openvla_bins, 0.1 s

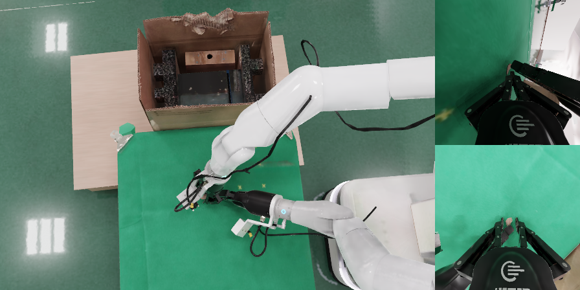R -48 162 1299, -21 39 90, -62 -76 18, 33. L -28 150 1312, -84 -13 53, -46 -34 -82, 0. Camera 1327, 0 -24 -97

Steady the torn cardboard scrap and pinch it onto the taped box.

129 128 128 128 128 128 75 128 129 128 128 128 128 0
